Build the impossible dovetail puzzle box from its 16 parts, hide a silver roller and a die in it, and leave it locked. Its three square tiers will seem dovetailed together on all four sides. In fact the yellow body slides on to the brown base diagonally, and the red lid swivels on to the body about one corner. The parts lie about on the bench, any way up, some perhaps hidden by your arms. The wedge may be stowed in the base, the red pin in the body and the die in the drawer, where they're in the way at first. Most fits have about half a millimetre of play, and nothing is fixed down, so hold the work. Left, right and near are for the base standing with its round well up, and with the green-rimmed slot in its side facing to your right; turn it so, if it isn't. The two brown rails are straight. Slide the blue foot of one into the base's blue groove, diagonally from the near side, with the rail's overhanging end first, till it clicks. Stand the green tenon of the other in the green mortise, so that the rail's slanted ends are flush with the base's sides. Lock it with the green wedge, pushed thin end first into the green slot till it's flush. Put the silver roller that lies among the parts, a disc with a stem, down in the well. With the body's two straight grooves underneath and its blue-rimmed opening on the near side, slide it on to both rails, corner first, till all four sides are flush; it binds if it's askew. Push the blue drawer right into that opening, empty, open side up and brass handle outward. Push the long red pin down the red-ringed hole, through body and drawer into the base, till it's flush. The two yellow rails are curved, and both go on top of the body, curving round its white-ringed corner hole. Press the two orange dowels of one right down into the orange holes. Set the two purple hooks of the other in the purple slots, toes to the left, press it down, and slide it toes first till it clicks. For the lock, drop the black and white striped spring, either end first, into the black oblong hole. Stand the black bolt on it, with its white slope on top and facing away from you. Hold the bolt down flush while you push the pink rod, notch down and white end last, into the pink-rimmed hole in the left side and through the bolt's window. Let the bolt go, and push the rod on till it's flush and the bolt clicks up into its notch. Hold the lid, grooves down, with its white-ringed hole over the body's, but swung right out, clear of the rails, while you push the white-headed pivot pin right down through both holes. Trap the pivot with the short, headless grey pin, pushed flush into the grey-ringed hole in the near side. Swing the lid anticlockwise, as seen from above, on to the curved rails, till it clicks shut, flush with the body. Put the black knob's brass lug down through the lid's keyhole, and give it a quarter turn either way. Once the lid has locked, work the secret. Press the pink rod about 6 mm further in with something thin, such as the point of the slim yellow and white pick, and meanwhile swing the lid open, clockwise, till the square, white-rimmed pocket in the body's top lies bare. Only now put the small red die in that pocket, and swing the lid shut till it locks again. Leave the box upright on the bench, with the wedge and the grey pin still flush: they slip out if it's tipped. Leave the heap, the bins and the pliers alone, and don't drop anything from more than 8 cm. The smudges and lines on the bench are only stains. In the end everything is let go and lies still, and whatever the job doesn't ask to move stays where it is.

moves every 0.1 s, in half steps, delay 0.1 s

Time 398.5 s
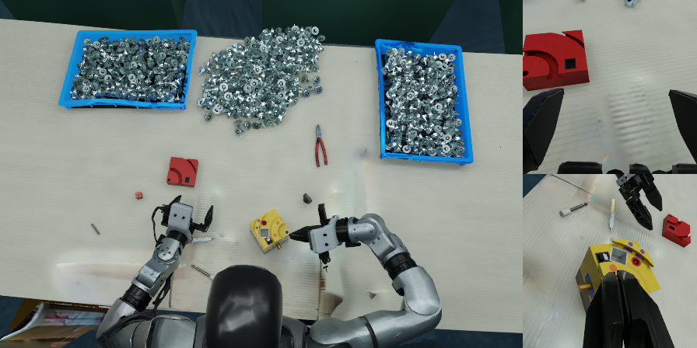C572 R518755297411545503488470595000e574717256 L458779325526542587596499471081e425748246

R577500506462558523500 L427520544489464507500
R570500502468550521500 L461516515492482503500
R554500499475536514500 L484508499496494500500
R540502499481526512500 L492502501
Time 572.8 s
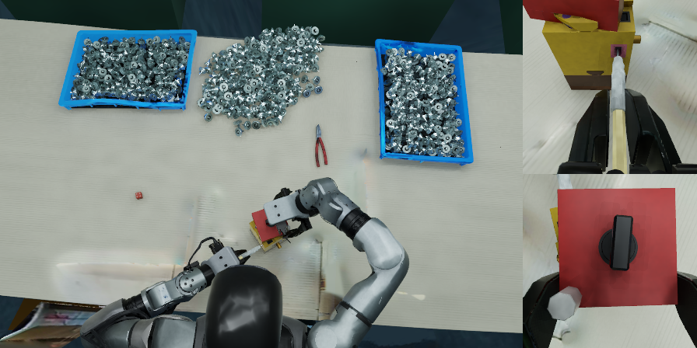C572 R511766307453587486472500596073e558708278 L493773289574549546551502414010e420741246

R509504509500546500490
R509502507500548500490
R509502507502548500490
R511502507502546502490
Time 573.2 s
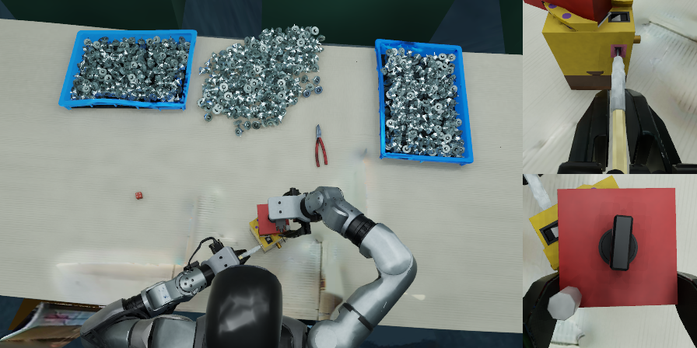C572 R513766309451587499498500600073e561707275 L493773289574549546552502414010e420741246

R511502507500546502490
R510502505500546502490
R510504503500546500490
R512504501500546500490
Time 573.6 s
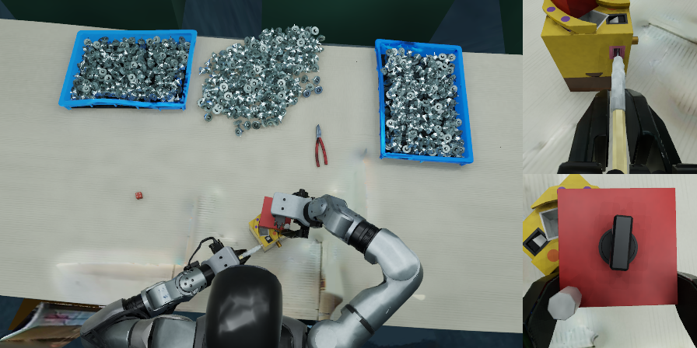C572 R515766310452587513526499597073e563706273 L493772289575548546551502414010e420741246

R512504499500546500490
R514504497498546502490
R514504497498544502490
R514504495498544502490
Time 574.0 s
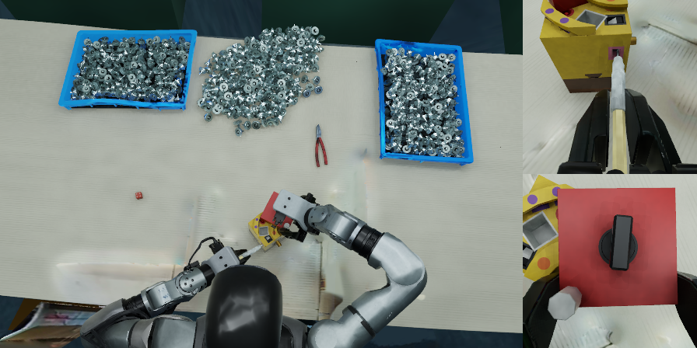C572 R517766311457587526551499586073e565706271 L493772289575548546551502414010e420741246

R514504495498546500490
R510504495498530500490
R506504498498516500490
R504504498
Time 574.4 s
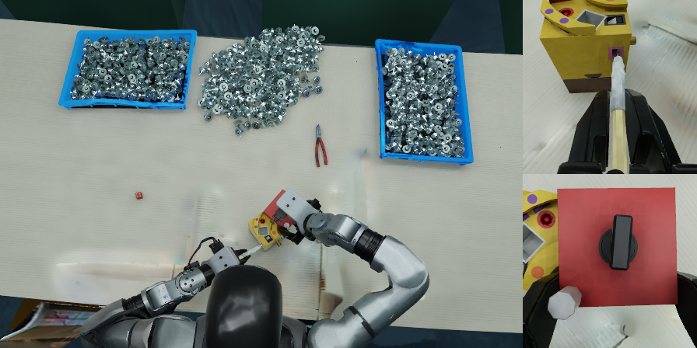C572 R518766310464587535568499573073e566706270 L493772289575548546551502414010e420741246

R504504498
R502504498
R502504498
R502504498
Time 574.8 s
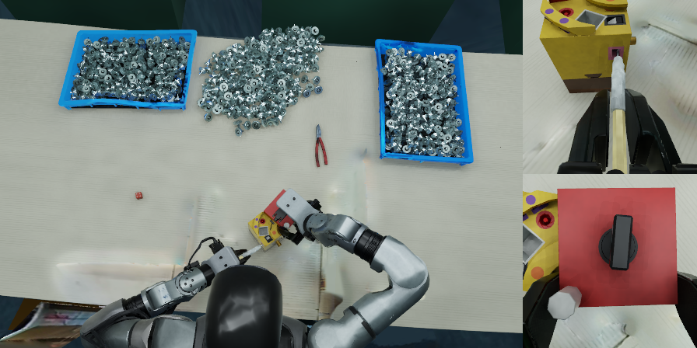C572 R518766310464587535569499572073e566706270 L493772289575548546551502414010e419740246

R502504498
R502504498
R502504498 L473504494500496500490
R502502498 L447508488500492500490
R502502498 L417514513502468500490
R502504498 L405512544508444497490
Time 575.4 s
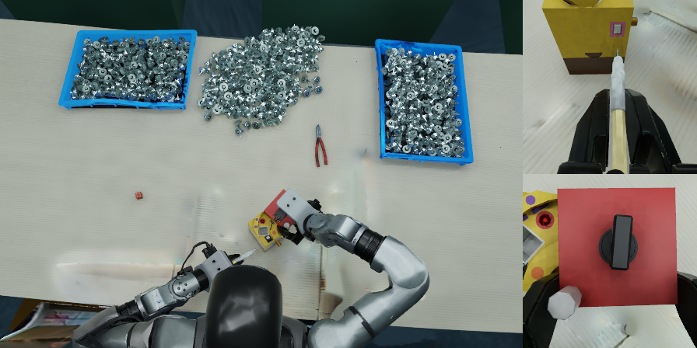C572 R518766310464586535569499572073e566706270 L487774287573550547555499416010e417736242

R502504498 L393516565510430497490
R502502498 L385522570508426499490
R502504498 L381528568506426501490
R502504498 L381532564502426500490
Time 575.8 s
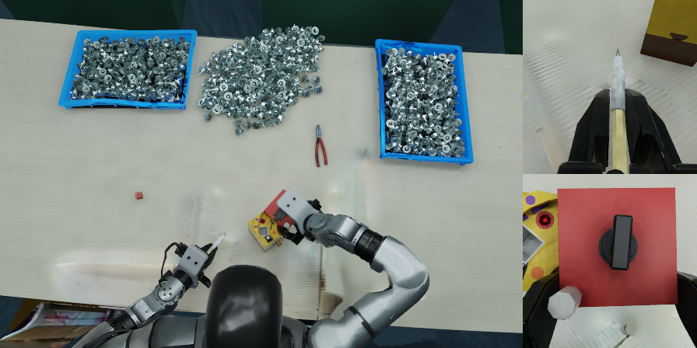C572 R518766310464586535569499572073e566706270 L470778296549547573583500444010e417735234

L402538548500442502490
R502504498 L422544533500458502490
R502502498 L455548516500478502490
R502502498 L474552504500490502490
